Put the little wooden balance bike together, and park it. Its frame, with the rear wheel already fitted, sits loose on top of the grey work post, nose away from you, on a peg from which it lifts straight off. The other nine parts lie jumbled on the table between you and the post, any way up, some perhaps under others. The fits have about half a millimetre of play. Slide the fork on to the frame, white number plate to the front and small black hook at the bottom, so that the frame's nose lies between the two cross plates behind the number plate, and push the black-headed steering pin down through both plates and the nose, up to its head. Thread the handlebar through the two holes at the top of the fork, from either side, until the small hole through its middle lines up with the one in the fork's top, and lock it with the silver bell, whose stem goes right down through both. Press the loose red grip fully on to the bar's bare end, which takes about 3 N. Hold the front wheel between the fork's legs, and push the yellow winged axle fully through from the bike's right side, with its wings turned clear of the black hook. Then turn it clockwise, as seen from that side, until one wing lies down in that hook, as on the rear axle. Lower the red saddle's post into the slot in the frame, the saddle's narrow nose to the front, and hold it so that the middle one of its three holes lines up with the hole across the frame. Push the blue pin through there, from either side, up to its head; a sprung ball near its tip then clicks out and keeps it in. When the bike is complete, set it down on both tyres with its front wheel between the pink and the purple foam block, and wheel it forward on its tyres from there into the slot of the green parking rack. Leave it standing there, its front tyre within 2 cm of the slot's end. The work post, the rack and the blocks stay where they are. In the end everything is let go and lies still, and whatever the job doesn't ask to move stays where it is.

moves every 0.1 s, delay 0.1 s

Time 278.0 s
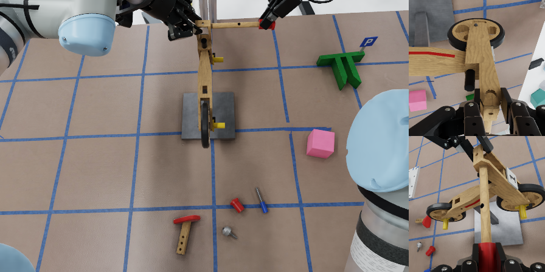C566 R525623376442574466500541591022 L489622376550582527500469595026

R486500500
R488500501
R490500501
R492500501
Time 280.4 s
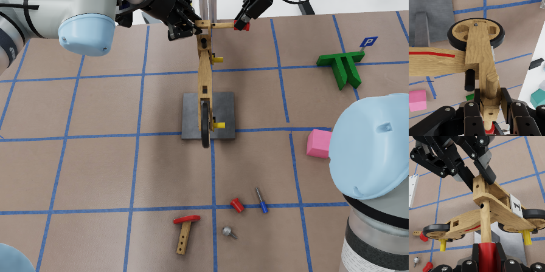C566 R511623376441574466499541591022 L488622376550582527500469595026

R504500500
R504500500
R503500500
R503500500
R500500500
R498500500
R496500500
R494499500501500499490
R492499500501499499490
R492498500500498499490
R500500500500500500490
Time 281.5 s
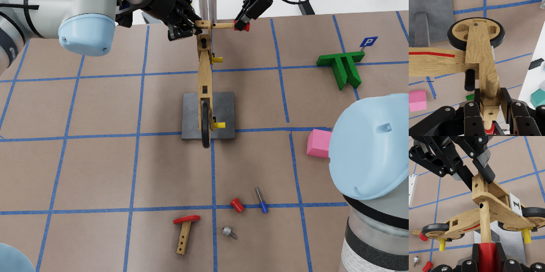C566 R510623376442574467500541591022 L489622376550582527500469595026

R500500500
R502500500
R502500500
hold
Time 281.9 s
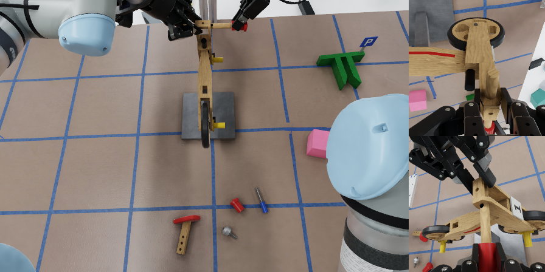C566 R509623376442574466500541591022 L489622376550582527500469595026

hold
R502500500
R500499500501500500490
R498499500
R496499501
R495499501500501499490
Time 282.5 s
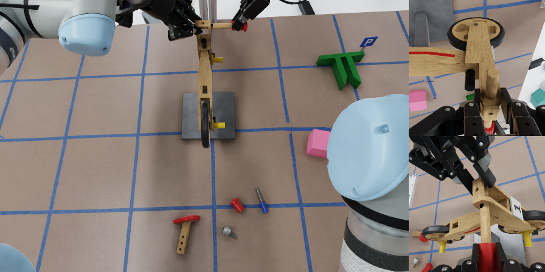C566 R509623376442574467500541591022 L489622376550582527500469595026

R494499500
R493499500
R494499500499502499490
R495500500499504498490
